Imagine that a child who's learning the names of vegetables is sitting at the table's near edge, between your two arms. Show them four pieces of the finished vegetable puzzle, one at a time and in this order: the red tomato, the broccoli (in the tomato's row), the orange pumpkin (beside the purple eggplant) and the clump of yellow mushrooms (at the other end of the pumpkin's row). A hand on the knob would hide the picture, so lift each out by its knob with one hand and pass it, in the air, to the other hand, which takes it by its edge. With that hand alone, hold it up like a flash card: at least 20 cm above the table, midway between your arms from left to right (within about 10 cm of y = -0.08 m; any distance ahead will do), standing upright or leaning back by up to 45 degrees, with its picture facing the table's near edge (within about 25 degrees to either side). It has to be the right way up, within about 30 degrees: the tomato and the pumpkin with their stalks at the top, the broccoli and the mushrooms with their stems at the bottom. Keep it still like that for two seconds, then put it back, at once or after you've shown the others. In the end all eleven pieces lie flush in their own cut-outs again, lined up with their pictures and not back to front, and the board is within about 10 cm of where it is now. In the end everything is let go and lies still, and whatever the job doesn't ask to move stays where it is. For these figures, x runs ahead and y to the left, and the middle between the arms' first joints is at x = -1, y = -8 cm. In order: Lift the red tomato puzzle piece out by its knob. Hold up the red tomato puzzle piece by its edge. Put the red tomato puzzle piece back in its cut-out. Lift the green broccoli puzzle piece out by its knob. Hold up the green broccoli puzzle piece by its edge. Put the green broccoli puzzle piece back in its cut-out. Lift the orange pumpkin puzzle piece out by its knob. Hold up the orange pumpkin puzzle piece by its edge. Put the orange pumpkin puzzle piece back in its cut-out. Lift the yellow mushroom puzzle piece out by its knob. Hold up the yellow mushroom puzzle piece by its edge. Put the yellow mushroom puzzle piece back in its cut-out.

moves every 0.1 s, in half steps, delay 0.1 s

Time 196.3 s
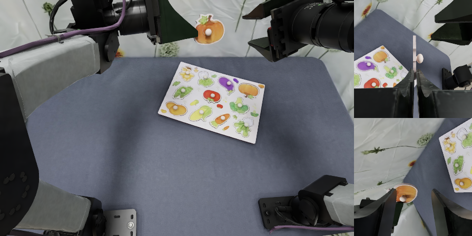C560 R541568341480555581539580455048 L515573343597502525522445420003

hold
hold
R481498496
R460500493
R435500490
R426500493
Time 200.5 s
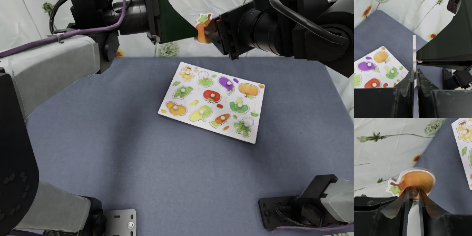C560 R522572343481555581538581455013 L515573343597502526522445420003

R498500499500498500488
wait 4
L500500500500500500516
L500500500500500500516
L500500500500500500512
hold
hold
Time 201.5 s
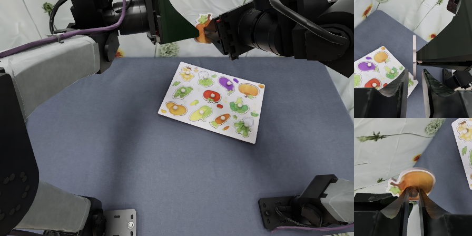C560 R522572343480555581538581455013 L515573343597502526522445420019

hold
L490500497
L481500496
L464500491
L449500485
R502504501499496494490 L429506493500492500500
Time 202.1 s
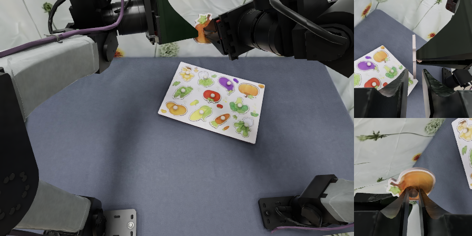C560 R521572343480555581538581455013 L513573343597502525522445420019

R506508502498492489490 L419512496500486500500
R512516504495486479490 L414516502500480500500
R520524507493482472490 L413518508503478500500
R522532504491482469490 L420514508506478499500
R527544500488476462490 L438510504507482500500
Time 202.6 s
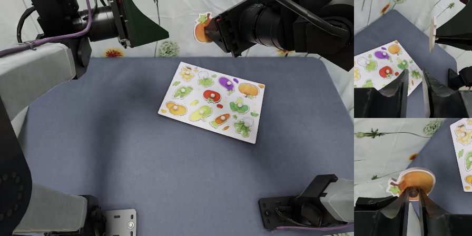C560 R522572344479556580547578458013 L497576346593503537532442425019

R531552498485472457490 L450504501507486500500
R536558499483466453490 L471496496507492500500
R537560497484464451490 L480494493507496500500
R537560493482460450490 L490494490506498499500
R536560491483458453490 L491494489
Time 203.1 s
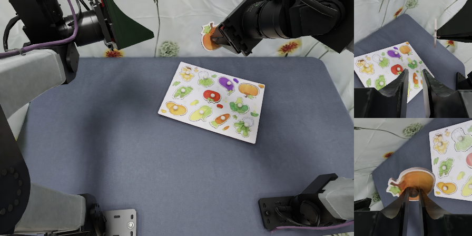C560 R527580346480565573570561465013 L490578348590502544537444426019

R537558493481456454490 L491496489
R539558491481456454490 L491496491
R537558490480454456490 L493494492
R537556490480454456490 L496496495
R538556488481452459490 L498498496
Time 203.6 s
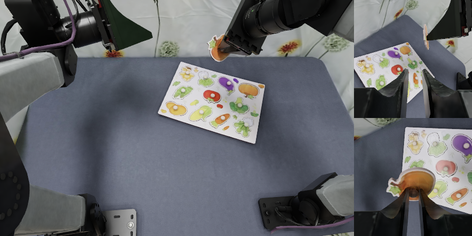C560 R533588348481575563590539482013 L490577347589501545538445426019

R539556487481452459490
R541556488479450460490
R541556488480450463490
R541556488479450465490
R541556485479450465490
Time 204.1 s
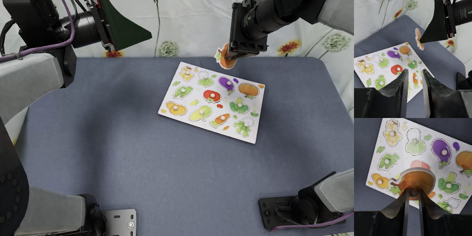C560 R539597349482583553598517507013 L489577346590501544538445425019

R539554487478448466490
R539554487478446466490
R541554485478446469490
R542552483477446471490
R543552482476446472490
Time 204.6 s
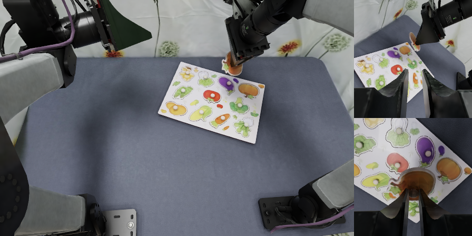C560 R545605351484590541593500536013 L489577346590501544538445425019

R542552483474446474490
R541552481473444476490
R540552479473444476490
R541552478474444478490
R541552478473444480490
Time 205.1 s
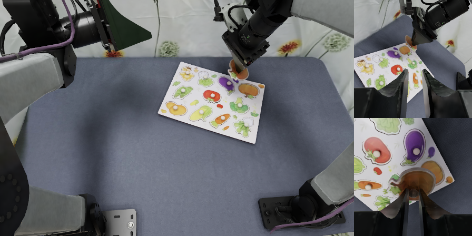C560 R551613353486595529576491565013 L489577346590501544538445425019

R542552476471444482490
R541550478470444483490
R540550475469442485490
R542550473469442485490
R541550471468442486490
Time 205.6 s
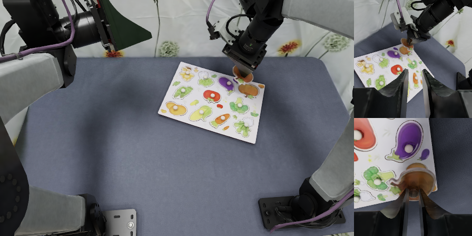C560 R557621355488598517549491587013 L489577346590501544538445425019

R540548469467444488490
R532536466470458493490
R526532464472466494490
R523530462474472496490
R521532461474476496490
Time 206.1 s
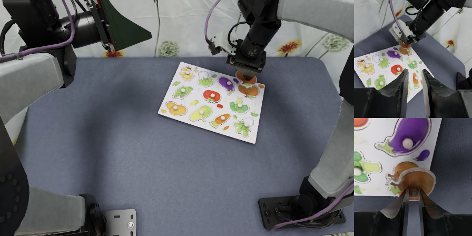C560 R562627357490599508522495597013 L489577346590501544538445425019

R519532460474482496490
R519530460475488497490
R518530459475494497490
R518532459475496497490
R516530457477498498490
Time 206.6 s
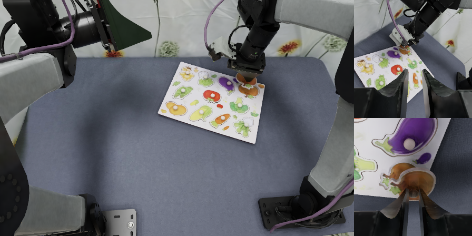C560 R564630358491599505512496599013 L489577346590501544538445425019

R516528457477500498490
R515526459478502499490
R513526458478502499490
R512526457477502498490
R512526457477502498490
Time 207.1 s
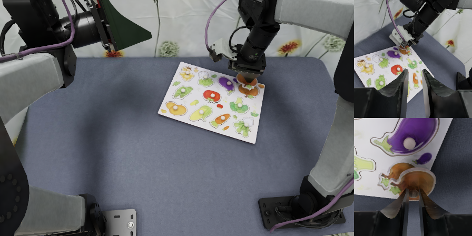C560 R564630358491599504511497599013 L489577346590501544538445425019

R512526457477502498490
R512524457480502497490
R512520459480502497490
R511514461482502497490
R507508470487502498490
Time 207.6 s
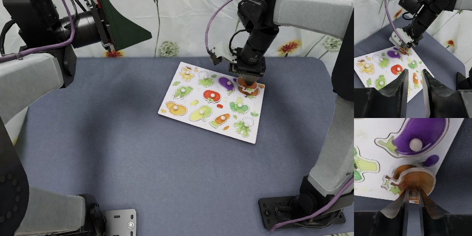C560 R565633356491600499511502599013 L489577346590501544538445425019

R505504479491500499490
R503502490
R501500496
hold
hold
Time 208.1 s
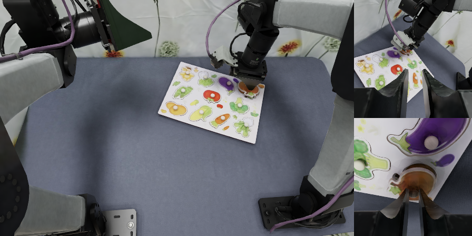C560 R566633353492599494511507599013 L489577346590501544538445426019

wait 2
R500504500
R500508500498502499490
R500512500
R499512504
R499510504
R498508506
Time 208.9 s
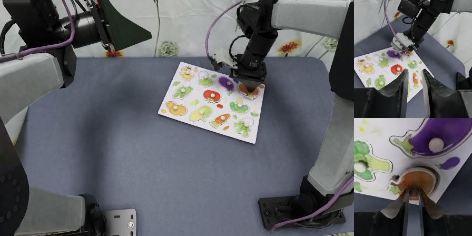C560 R566635352492599492511509599013 L489577346590501544538445426019

R499504509
R497502510
R496502512
R496502512
R497502510
R497502510
R499502509
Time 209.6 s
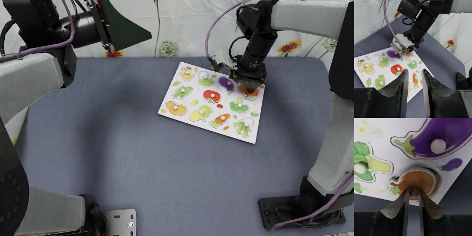C560 R566636352492599492512509599013 L489577346590501544538445426019

R498500506
hold
hold
hold
R502498501
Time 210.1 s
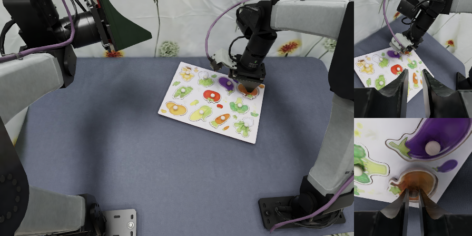C560 R566636352492599493512508599013 L489577346590501544538445426019

R503496502
R506496505
R508496506
R512496507
R514496508
R512496507
R510496507
R508496506
R506496505
R506496505
R506496505
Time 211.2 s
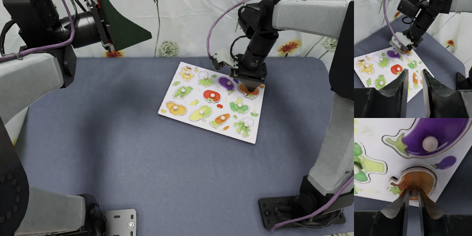C560 R567636353492599493513508599013 L489577346590501544538445426019

R503496502
hold
hold
hold
hold
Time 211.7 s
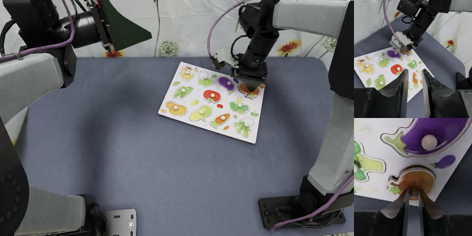C560 R567636353492599493512508599013 L489577346590501544538445426019

hold
R502498501500500500519
R502498501500500500519
R500498500500500500516
hold
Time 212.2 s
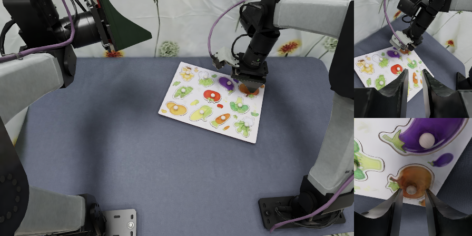C560 R568635354492599494512507599030 L489577346590501544538445426019

R498502496
R498502496
R498502496
R498502496
R498502496
R498502496
R500502497
R500502497
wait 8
R501494498503500500500
R499484502504500501500
R499476504509500501500
R499466509510500503500
R499458509510500503500
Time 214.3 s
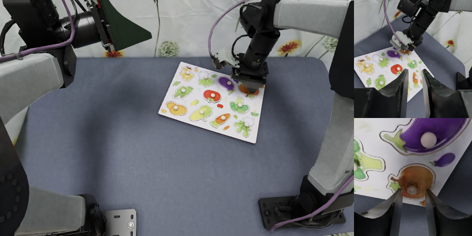C560 R568636353492599493512508599031 L489577346590501544538445426019

R499450509510500503500
R492442511513498502500
R487434515515496503500
R457438528519488504500
R429444537522478504500
R430452535520478503500
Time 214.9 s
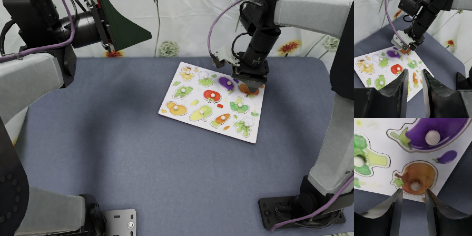C560 R566633353492599493510508599031 L489577346590501544538445426019

R425462535519476501500
R427472536516476502500
R419480540516474499500
R439488530513480499500
R436492527511478498500
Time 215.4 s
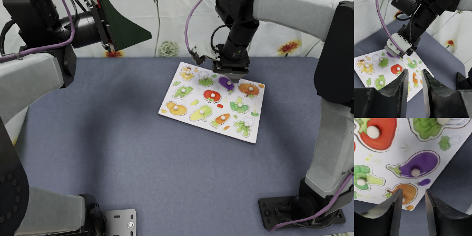C560 R550629358491600500494500600031 L489577346590501544538445426019

R433490531511478498500
R418488542514474498500
R433488531513480499500
R432488525510478500500
R433488528511478498500
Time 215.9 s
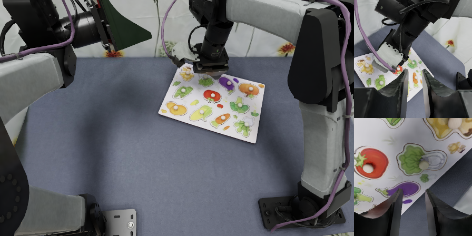C560 R537630362492600502480496598031 L489577346590501544538445426019

R423488538513476499500
R436490527511480498500
R444492519510480497500
R457494518510482497500
R460496521510482497500
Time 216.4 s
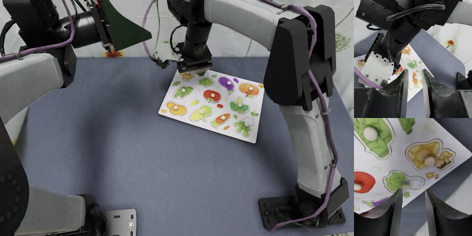C560 R525630366492600505468493594031 L489577346590501544538445426019

R463496520508484499500
R467494518508486499500
R474492516509490501500
R478494514509490501500
R478498516509492501500
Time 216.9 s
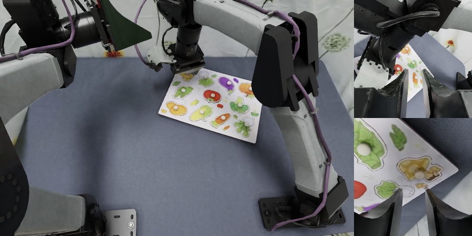C560 R520631367493600506461492592031 L489577346590501544538445426019

R475502517509492501500
R474504518509492501500
R477500518509494501500
R480496520509494504500
R483492520509496504500
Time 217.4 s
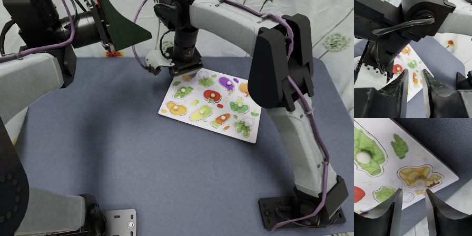C560 R519633367495600505458493590031 L489577346590501544538445426019

R483490520509496504500
R483490520509498504500
R483490520509498504500
R484490518509498504500
R484490518509498504500
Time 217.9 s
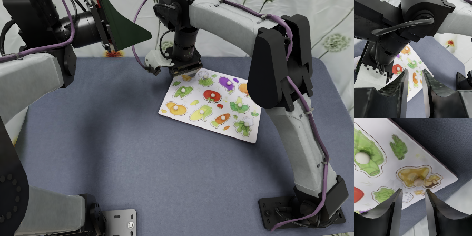C560 R518633367494600506457492590031 L489577346590501544538445426019

R485492517509498504500
R488494513508498503500
R490496510506498502500
R492498507
R496498505
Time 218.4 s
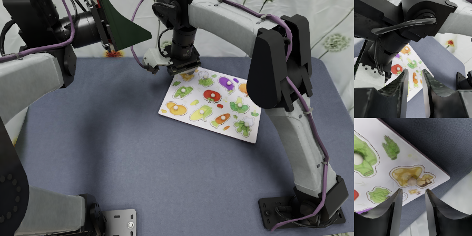C560 R517632369493599509457489589031 L489577346590501544538445426019

hold
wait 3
R502506497
R502512494497500498500
R501518491
R503524490494500498500
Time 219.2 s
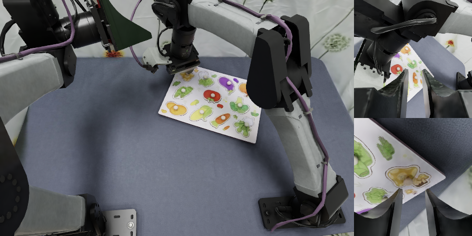C560 R516632370493599510456487589031 L489577346590501544538445426019

R503522490494500498500
R503524490492500497500
R504526488492500497500
R503522490492500497500
R501512491
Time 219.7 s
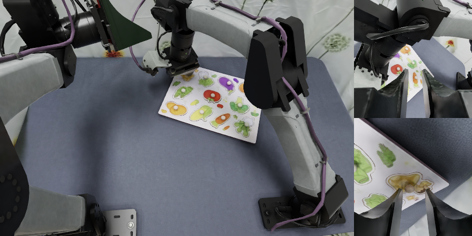C560 R516635369494599509456489589031 L489577346590501544538445426019

R500506493
R500500493
R500498493
R500500493
R500500493
R500500493
R500500493
R502500494
R502500494
R502500494
R502500494
R501500496
R501500496
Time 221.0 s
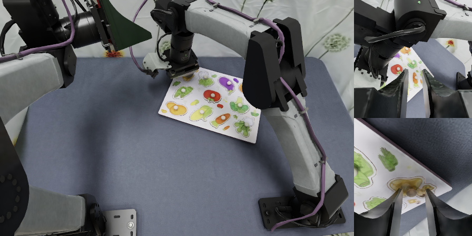C560 R516637369495600508456491589031 L489577346590501544538445426019

hold
hold
hold
hold
R500498500502500501469
R500498500502500501469
